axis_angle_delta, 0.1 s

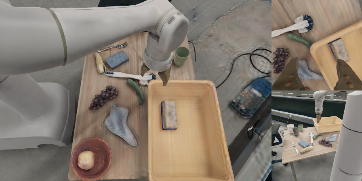R 631 -69 191, -1 0 -100, 86 -51 -1, 99. Camera 543 -423 774, 2 46 -89, 100 -6 -1

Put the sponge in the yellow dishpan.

position: -3.7 5.9 0.3; rotation: 0.03 -0.07 -1.00 9.0; gripper: 10.3
